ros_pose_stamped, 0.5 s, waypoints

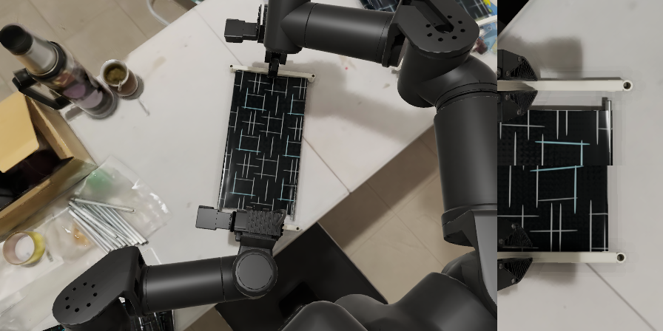R 512 -378 47, 1 0 -100, 70 -71 0, 13. L 204 -65 43, 0 0 -100, 70 -71 0, 13. Camera 224 -62 872, 13 -10 -99, -62 -78 0
right_pose: {position: {x: 0.5122, y: -0.3780, z: 0.0467}, orientation: {x: 0.925, y: 0.379, z: 0.004, w: 0.001}}
right_gripper: {position: 0.0133}
left_pose: {position: {x: 0.2039, y: -0.0647, z: 0.0433}, orientation: {x: -0.926, y: -0.378, z: 0.000, w: 0.000}}
left_gripper: {position: 0.0133}

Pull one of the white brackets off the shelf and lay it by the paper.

right_pose: {position: {x: 0.5118, y: -0.3782, z: 0.0551}, orientation: {x: 0.925, y: 0.379, z: -0.003, w: -0.006}}
right_gripper: {position: 0.0000}
left_pose: {position: {x: 0.2024, y: -0.0411, z: 0.0728}, orientation: {x: -0.952, y: -0.306, z: 0.001, w: 0.000}}
left_gripper: {position: 0.0000}
